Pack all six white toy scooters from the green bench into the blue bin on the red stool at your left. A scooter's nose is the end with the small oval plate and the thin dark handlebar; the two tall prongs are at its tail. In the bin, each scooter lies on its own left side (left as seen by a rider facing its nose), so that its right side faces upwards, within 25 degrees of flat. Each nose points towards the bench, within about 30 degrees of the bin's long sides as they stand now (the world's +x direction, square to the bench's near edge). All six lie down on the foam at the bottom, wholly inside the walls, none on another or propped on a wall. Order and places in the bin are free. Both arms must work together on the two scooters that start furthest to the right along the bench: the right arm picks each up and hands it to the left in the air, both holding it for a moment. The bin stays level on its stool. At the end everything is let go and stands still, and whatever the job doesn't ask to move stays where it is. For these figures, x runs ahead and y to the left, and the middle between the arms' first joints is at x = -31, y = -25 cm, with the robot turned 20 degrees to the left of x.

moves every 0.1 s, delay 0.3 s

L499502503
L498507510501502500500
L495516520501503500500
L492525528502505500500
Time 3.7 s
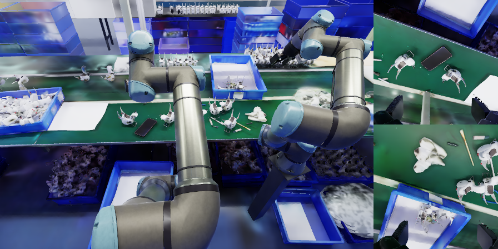C545 R624629492482588544406499465087 L453623425482586547407500463088

L489534534503506500500
L485540536504508500500
L482546536504508501500
L478549532505509501500
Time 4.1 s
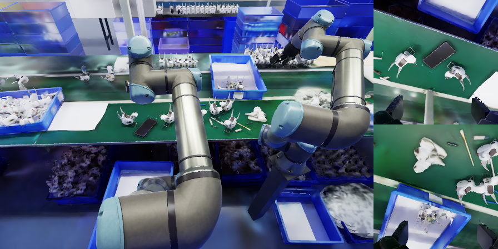C545 R624629492482588544406499465087 L451630432484585549406501467088

L477551527506509502500
L476550520506509503500
L478548514506508504500
L479544507506508504500
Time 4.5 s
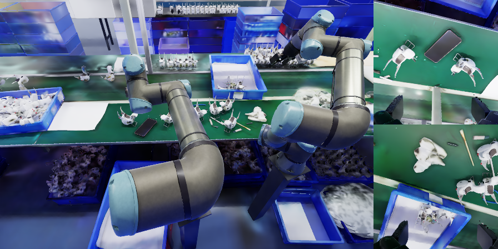C545 R624629492482588544406499465087 L444646445488582556403502477088

L482539502505507503500
L486532498504506503500
L490524497503504503500
L494515498502503502500
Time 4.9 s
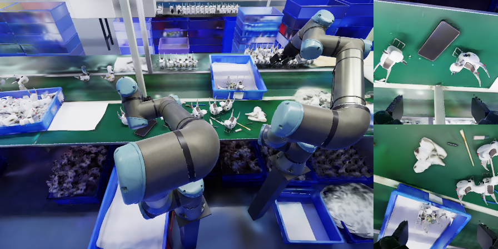C545 R624629492482588544406499465087 L436663450491577564401499488088

L497507499
hold
hold
hold
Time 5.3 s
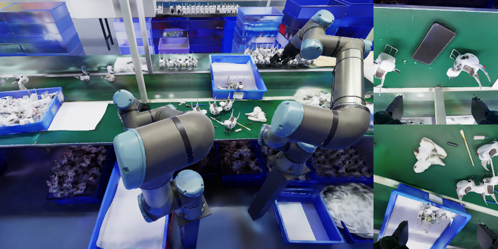C545 R624629492482588544406499465087 L433671450492574567400496493088

hold
L500501501
L497502505501501502500
L494505511503503504500
L490509516504504507500
L488512519505505508500
L485515522505506510500
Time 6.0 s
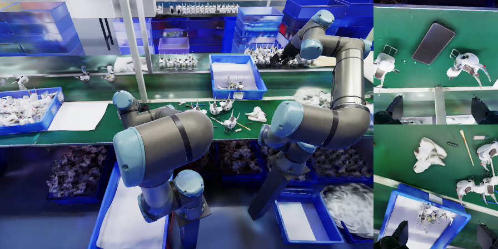C545 R624629492482588544406499465087 L432672451492573567400495494088

L484518524506507512500
L483520524506507514500
L483522523507507515500
L483525520507508516500
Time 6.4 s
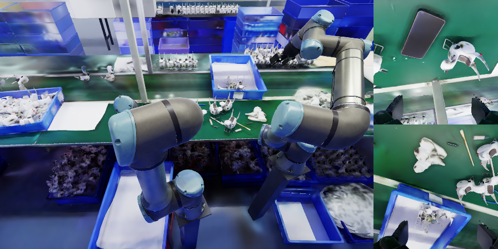C545 R624629492482588544406499465087 L428677458489568573401484500088

L485527517507508516500
L487528514507507517500
L489528511506507517500
L490528506506506517500
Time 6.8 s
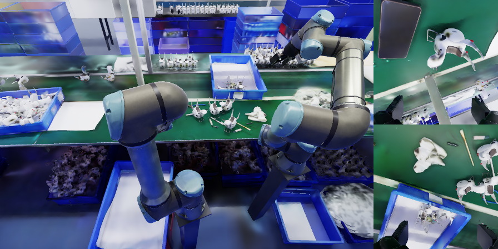C545 R624629492482588544406499465087 L421685466484558580407465507088

L492526502506506517500
L494525499506505516500
L496524497505504515500
L498521495504503513500
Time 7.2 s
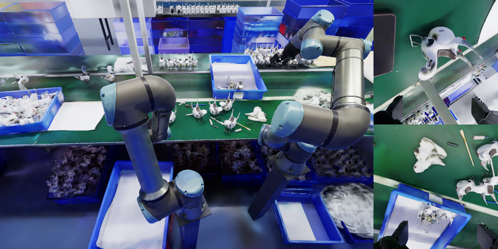C545 R624629492482588544406499465087 L418695470480547586417445511088

L499517494504503512500
L500514494503502510500
L500511495502502507500
L500506497501501504500
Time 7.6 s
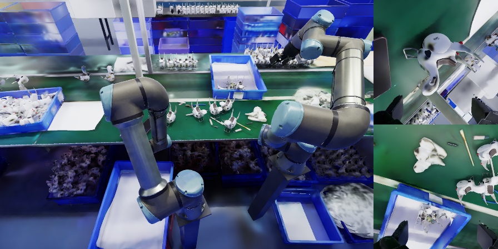C545 R624629492482588544406499465087 L416703469477537590430430511088

L500503499
hold
hold
hold
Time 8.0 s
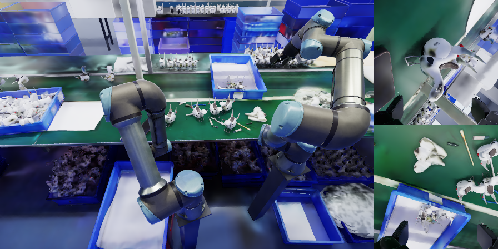C545 R624629492482588544406499465087 L416706467476533591436424510088

hold
L496504513
L487513542
L481521567
L484519562
L493510532
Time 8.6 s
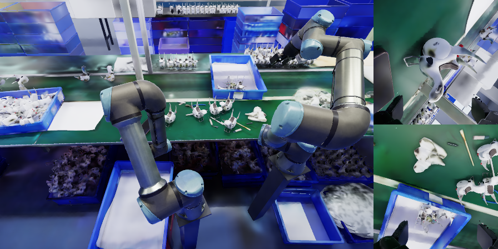C545 R624629492482588544406499465087 L415707470476532592436424510088

L499503509
hold
hold
hold
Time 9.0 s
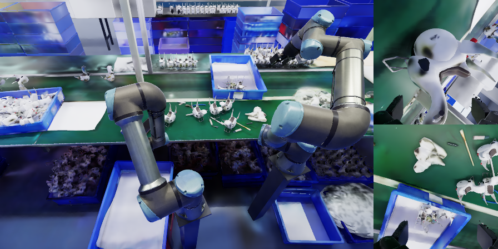C545 R624629492482588544406499465087 L411713488476532592436423510088

L500500500500500500460
L500500500500500500460
L500500500500500500460
L500500500500500500460
L500500500500500500460
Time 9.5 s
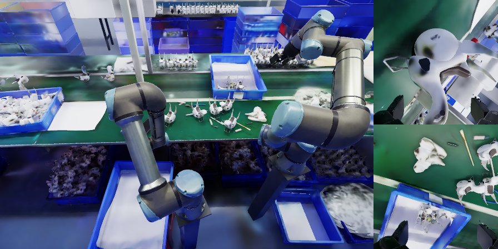C545 R624629492482588544406499465087 L411713488476532591436424510077

L500500500500500500460
L500500500500500500472
L500500500500500500473
L500500500500500500473
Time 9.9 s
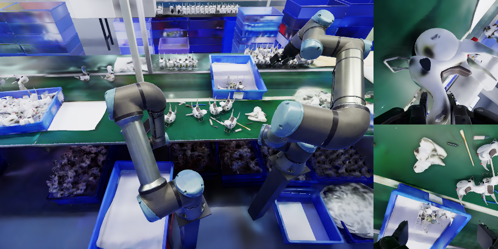C545 R624629492482588544406499465087 L411713488476532591436424510027

hold
L500494500
L500488500
L500482500
L500482500
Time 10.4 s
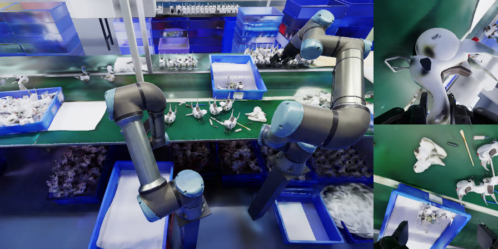C545 R624629492482588544406499465087 L411713488476532591436424510027

L500482500
L500483500
L500489500
L500495499
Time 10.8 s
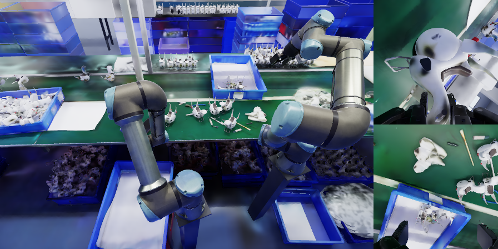C545 R624629492482588544406499465087 L411708488476533591436424510027

hold
hold
hold
hold
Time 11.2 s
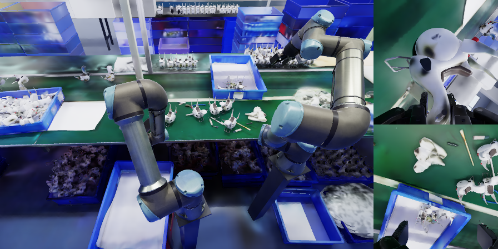C545 R624629492482588544406499465087 L411704488476532591436424510027

L476496475498491496490
L428492413492471488490
L434493419493474489490
L428493384492466486490
L451498398494471489490
L460497414495476491490
L491500477499494498490
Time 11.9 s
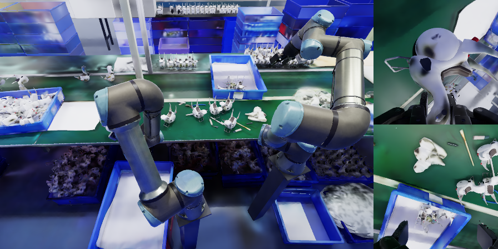C545 R624629492482588544406499465087 L391702464457543579427432497027

hold
hold
hold
L499518493497498496490
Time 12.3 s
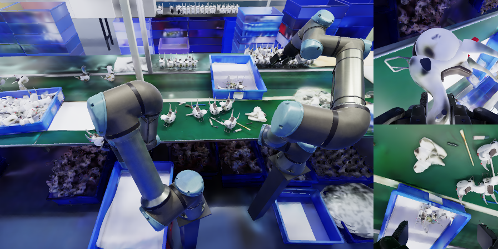C545 R624629492482588544406499465087 L380701440444551566423438483027

L500562471491492486490
L507621437482484472490
L508596448486487478490
L523616424481482472490
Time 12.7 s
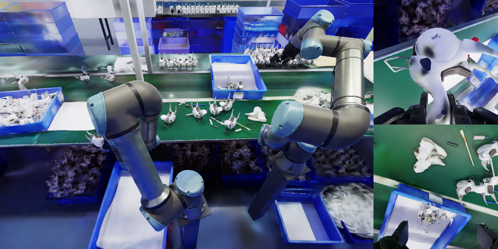C545 R624629492482588544406499465087 L380706439445554564422440483027

L547637391475474464490
L544619402478477469490
L563601394478476470490
L587594379474474468490
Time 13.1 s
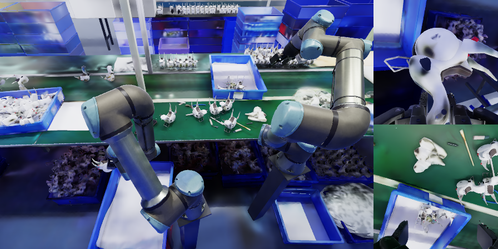C545 R624629492482588544406499465087 L385747414457582538410464476027

L578580393477477472490
L577551410479481477490
L575534421481483480490
L577532421480483480490
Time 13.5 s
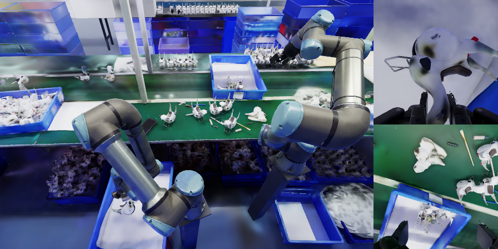C545 R624629492482588544406499465087 L411788371491600498413492452027

L535511466491492492490
L508502492497498498490
hold
hold
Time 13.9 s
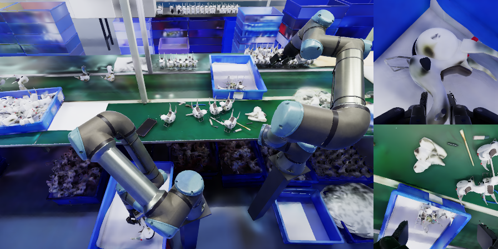C545 R624629492482588544406499465087 L435800344517596476423498437027

hold
hold
L501508501500501499490
L503522501500503497490
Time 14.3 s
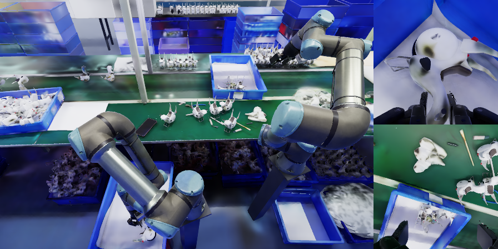C545 R624629492482588544406499465087 L437801343519595475423498436027

L506528500500504496490
L504518499500503498490
L502505499
hold
L502500499
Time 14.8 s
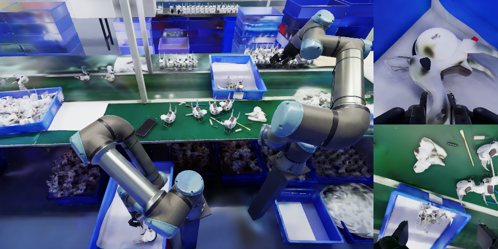C545 R624629492482588544406499465087 L437807343520594474421500438027

hold
hold
L501500499500500499535
L501500499500500500535
L500500500500500500535
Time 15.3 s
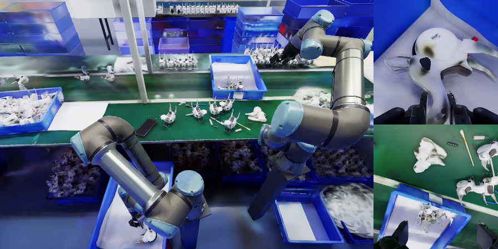C545 R624629492482588544406499465087 L437808343520595474421500439027

L499500501500500500525
L499494502500500500512
L497488504
L497484504
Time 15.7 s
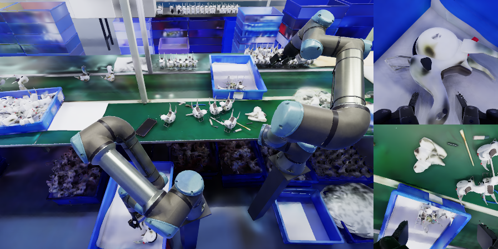C545 R624629492482588544406499465087 L438808343520594474421500439056

L496485504
L496485505
L496484505
L498486504
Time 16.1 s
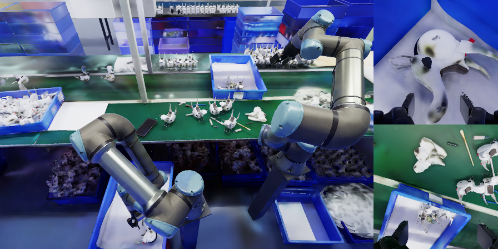C545 R624629492482588544406499465087 L437804344520595474421500439062

L499492502
L500497501
hold
hold
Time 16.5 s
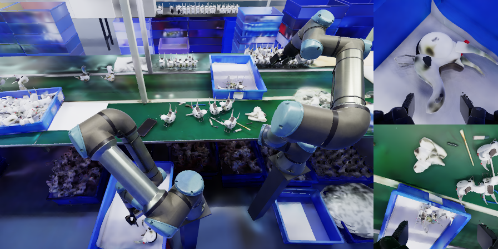C545 R624629492482588544406499465087 L436799345520595474421500439062

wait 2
L500500501
L500500503500502498500
L500500506501505497500
L499500510503508495500
L499500513504510494500
L498499516505512493500
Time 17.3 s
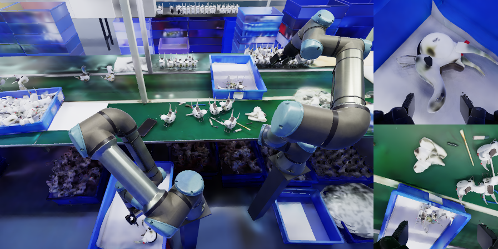C545 R624629492482588544406499465087 L436798346521594474420501440062

L498498519506515492500
L498497522507517491500
L498495524508519489500
L499493526509520489500
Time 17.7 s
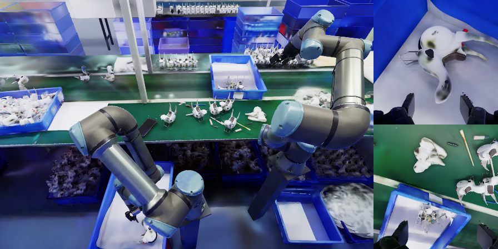C545 R624629492482588544406499465087 L436798350525594476413511451062

L499491529510521488500
L499490531511522488500
L498487533512523487500
L499484533513524487500
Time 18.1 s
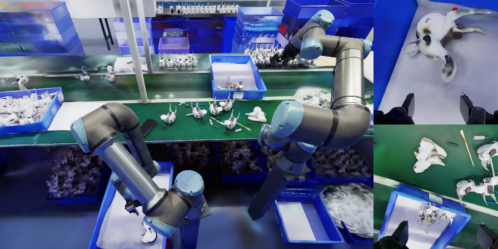C545 R624629492482588544406499465087 L435796359533592478407527475062

L500481535514524486500
L501479535515525486500
L501476537516525486500
L501472537517524487500
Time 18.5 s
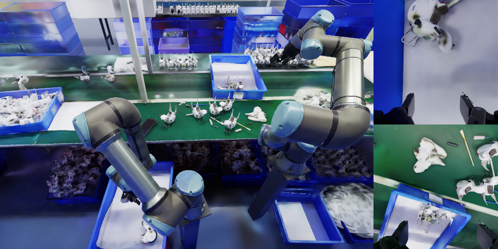C545 R624629492482588544406499465087 L435791371542589481411544508062

L502469537518523487500
L503467537519523487500
L503465536519523486500
L504463536519522487500
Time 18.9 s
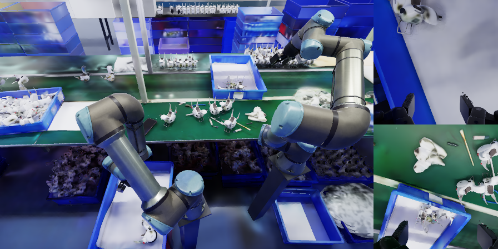C545 R624629492482588544406499465087 L436782384552584484428554544062

L504461535520521488500
L506460534520520489500
L505459532520519489500
L506459530519517489500
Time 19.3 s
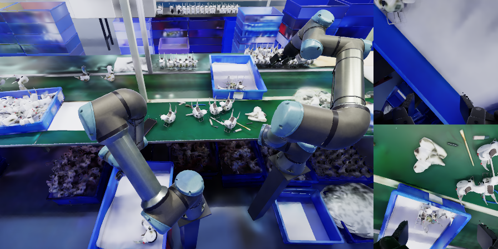C545 R624629492482588544406499465087 L438769397562577487454550574062

L506459529519516490500
L507460527518515491500
L507461525518514492500
L506463522517512492500
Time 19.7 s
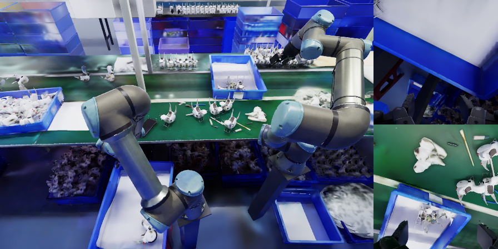C545 R624629492482588544406499465087 L440754409571570490480534592062

L506466520515510493500
L506469517513509494500
L506472515512508495500
L504476513511507495500
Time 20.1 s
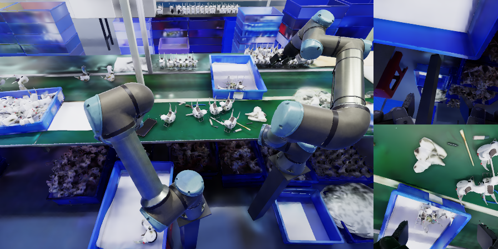C545 R624629492482588544406499465087 L443740417576564492499514599062

L503481511509505496500
L502487508506504498500
L502492504503502499500
L501496502
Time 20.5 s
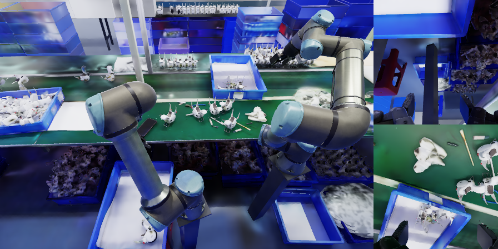C545 R624629492482588544406499465087 L445730423580560493509499600062

hold
hold
hold
hold
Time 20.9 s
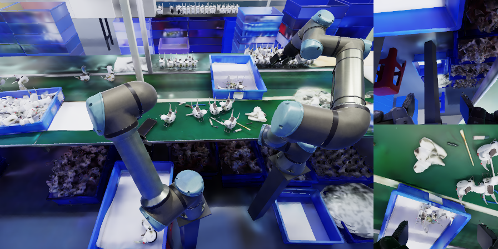C545 R624629492482588544406499465087 L446727424581558494512495599062

L499499503501501500500
L498497511504503498500
L496493523508507496500
L496490534511510494500
L495487543514513493500
L497485550516514491500
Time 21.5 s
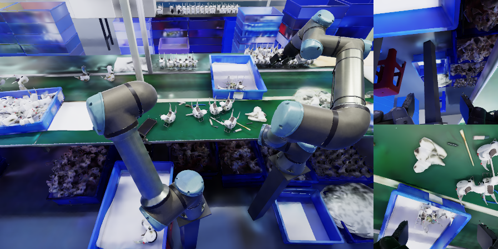C545 R624629492482588544406499465087 L445726427581558494514491599062

L498483555519515490500
L501482557520515489500
L503481558521515488500
L506481556520514488500
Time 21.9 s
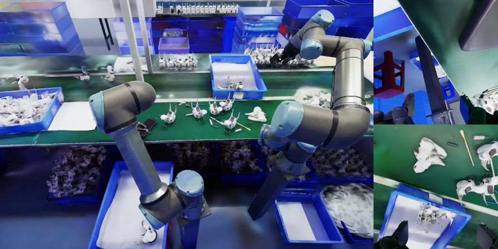C545 R624629492482588544406499465087 L444720443585551490528471592062

L509482553520513489500
L511484547518511490500
L511486542516510491500
L510489534513508492500
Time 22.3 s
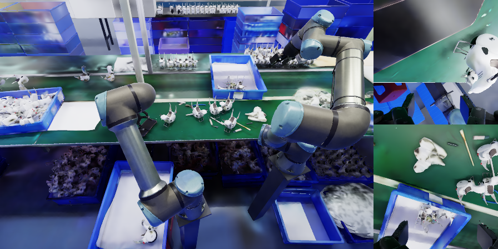C545 R624629492482588544406499465087 L445713464590541486537444574062

L509492525511506494500
L506496514507503496500
L503499506503501498500
L501501501
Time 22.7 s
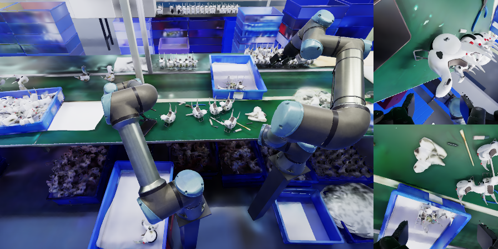C545 R624629492482588544406499465087 L449707479592534482538427557062

L500502500
L500502500
L500502500
L500502500
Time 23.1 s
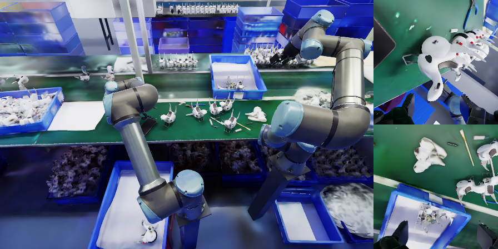C545 R624629492482588544406499465087 L450706481593532482537423553062

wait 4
L506502500
L520508499
L538513497500499500500
L549514493
L548512491
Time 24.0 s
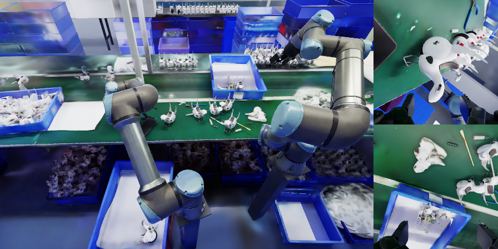C545 R624629492482588544406499465087 L451707481593532482537423553062

L534508492
L516503496
L504499499
hold
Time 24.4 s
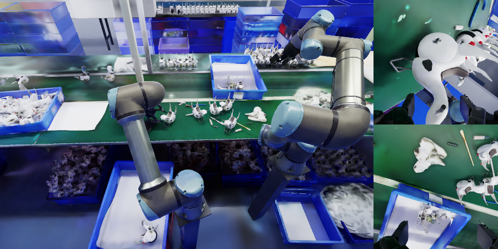C545 R624629492482588544406499465087 L467713479593532483536423553062

hold
hold
hold
hold
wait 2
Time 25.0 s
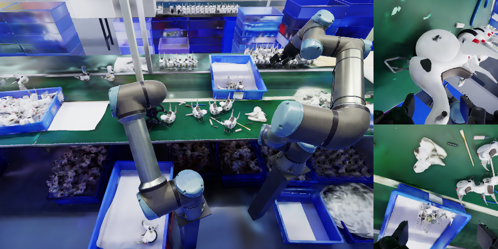C545 R624629492482588544406499465087 L470713478593532483536423553062

hold
L500500500500499500460
L500500500500499500460
L500500500500499500460
L499500500500500500460
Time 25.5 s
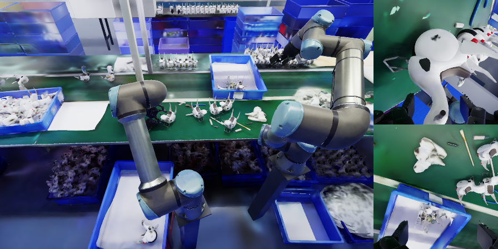C545 R624629492482588544406499465087 L470713478593532483536423553061

L499500500500500500472
L499500500500500500473
L500495499500500500473
L500489499
